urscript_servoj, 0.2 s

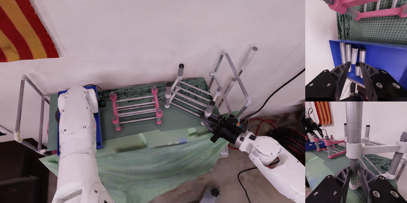R joints -62 -41 52 -89 52 10 15, 581 -149 43, 76 60 -24, 61 -79 -4, 19. L joints -16 -76 75 -30 -63 5 -51, 683 345 80, 41 20 -89, -90 -5 -43, 30. Camera 264 126 813, 49 -8 -87, -16 -99 0
servoj([-1.0879, -0.7145, 0.9145, -1.5610, 0.9079, 0.1813, 0.2640]) # right
rq_move(200) # right
servoj([-0.2842, -1.3296, 1.3024, -0.5280, -1.0969, 0.0923, -0.8967]) # left
rq_move(167) # left

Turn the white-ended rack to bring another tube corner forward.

servoj([-1.1334, -0.7256, 0.9255, -1.6472, 0.9138, 0.2149, 0.0806]) # right
rq_move(145) # right
servoj([-0.2838, -1.3303, 1.3025, -0.5270, -1.0969, 0.0920, -0.8971]) # left
rq_move(170) # left
